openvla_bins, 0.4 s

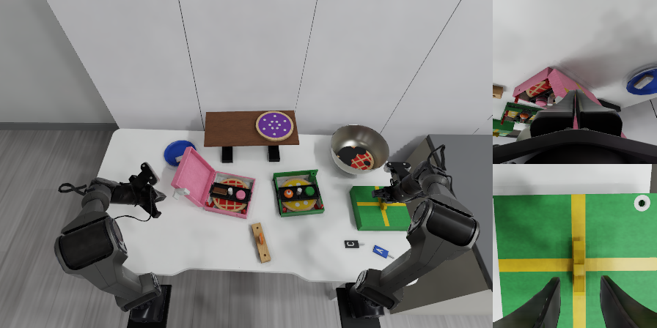R 479 118 974, 0 36 93, 100 1 0, 30. L -273 107 933, 45 15 88, -61 -67 43, 0. Camera 982, 0 -55 -84

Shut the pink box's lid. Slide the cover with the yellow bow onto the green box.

128 138 150 127 127 131 78 144 126 148 130 124 128 0
